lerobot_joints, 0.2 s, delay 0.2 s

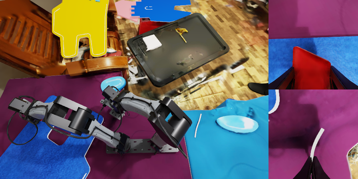R joints 49 85 48 -40 -3 -10, 178 129 54, 10 20 -97, 87 -50 -1, 3. L joints 72 118 84 -21 4 7, 173 582 74, 24 52 -82, 90 -44 -2, 47. Camera -104 29 838, 48 1 -88, -2 -100 -2
{"right_j1.pos": 49.2, "right_j2.pos": 85.3, "right_j3.pos": 48.5, "right_j4.pos": -40.4, "right_j5.pos": -3.2, "right_j6.pos": -10.5, "right_grip.pos": 3, "left_j1.pos": 71.7, "left_j2.pos": 118.2, "left_j3.pos": 84.3, "left_j4.pos": -21.4, "left_j5.pos": 3.7, "left_j6.pos": 7.2, "left_grip.pos": 48}

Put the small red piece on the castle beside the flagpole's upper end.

{"right_j1.pos": 50.8, "right_j2.pos": 85.6, "right_j3.pos": 48.0, "right_j4.pos": -37.9, "right_j5.pos": -2.7, "right_j6.pos": -8.9, "right_grip.pos": 0, "left_j1.pos": 73.3, "left_j2.pos": 119.0, "left_j3.pos": 83.0, "left_j4.pos": -18.3, "left_j5.pos": 5.7, "left_j6.pos": 8.2, "left_grip.pos": 3}
